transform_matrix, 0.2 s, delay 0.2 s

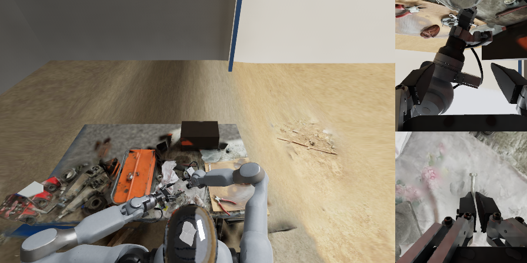R 531 53 30, 29 25 -93, 63 -77 -1, 8. L 417 113 228, 61 -67 -42, 74 67 0, 79. Camera -95 -19 1244, 71 1 -71, 1 -100 0
right matrix: 0.720 0.632 0.285 0.531 0.582 -0.775 0.249 0.053 0.378 -0.013 -0.926 0.030; gripper: 0.008
left matrix: -0.283 0.741 0.609 0.417 0.314 0.672 -0.671 0.113 -0.906 0.001 -0.423 0.228; gripper: 0.079

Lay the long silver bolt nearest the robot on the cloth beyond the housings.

right matrix: 0.728 0.618 0.296 0.537 0.575 -0.786 0.226 0.042 0.372 0.006 -0.928 0.026; gripper: 0.000
